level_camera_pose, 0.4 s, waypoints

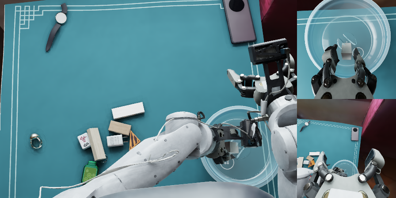R 238 808 293, -15 56 82, 98 -3 21, 121. L 224 1062 145, 61 80 2, 3 1 -100, 45. Camera 1092, 0 97 26, 100 0 0
R559702323485556582598497521121 L556766286561580502503501400045

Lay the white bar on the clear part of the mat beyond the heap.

L547756290559581504506501400046
